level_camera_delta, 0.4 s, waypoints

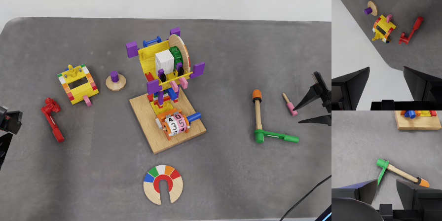R 370 567 326, -56 83 2, -27 -21 94, 33. L -310 473 236, 1 59 81, -54 69 -49, 57. Camera 700, 2 86 51, 100 -2 0

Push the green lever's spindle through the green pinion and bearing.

R544582487471543531501 L500500500500500500501
